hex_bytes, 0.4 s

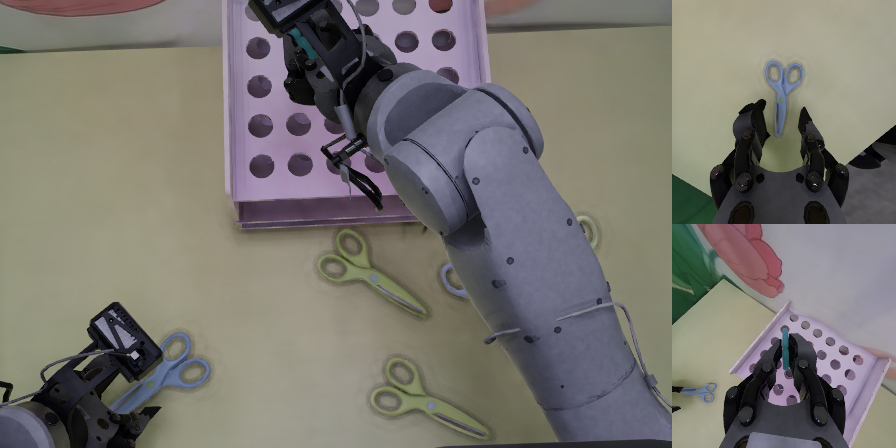R -36 794 388, -54 53 65, 77 1 64, 8. L -209 983 81, 35 87 35, 70 1 -72, 42. Camera 1037, 0 97 26, 100 0 0

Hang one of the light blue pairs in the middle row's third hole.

7A381084A800800800FFF7C38038687D479B7FDA70
